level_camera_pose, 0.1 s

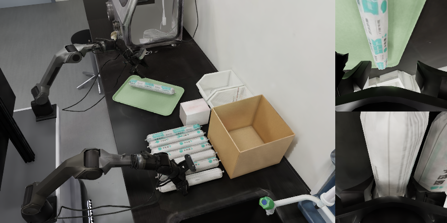R 78 1023 597, 44 88 17, -29 -4 96, 41. L -133 926 1283, 62 78 -10, 28 -11 95, 68. Camera 1039, 0 70 71, 100 0 0
R519756399544588517471496596041 L467731571562578490528489595068

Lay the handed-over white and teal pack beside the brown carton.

R524755399550586515470501595027 L463738567555581481533499594067
